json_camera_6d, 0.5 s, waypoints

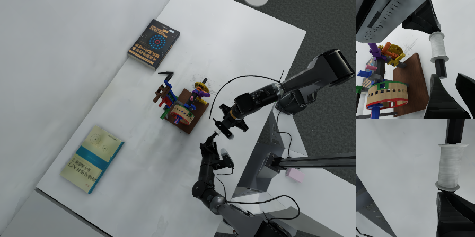R 221 17 800, -1 27 96, -67 -71 19, 8. L 146 100 772, 25 -70 66, 49 68 54, 30. Camera 876, 0 -26 -97
{"right": {"position": [0.221, 0.017, 0.800], "rotation": [-0.740, 0.647, -0.185, -0.673, -0.715, 0.191], "gripper": 0.008}, "left": {"position": [0.146, 0.100, 0.772], "rotation": [0.833, -0.191, -0.518, 0.492, 0.684, 0.539], "gripper": 0.030}}

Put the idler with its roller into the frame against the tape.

{"right": {"position": [0.220, 0.017, 0.800], "rotation": [-0.740, 0.646, -0.186, -0.672, -0.715, 0.191], "gripper": 0.000}, "left": {"position": [0.149, 0.085, 0.785], "rotation": [0.842, -0.180, -0.509, 0.480, 0.683, 0.551], "gripper": 0.029}}
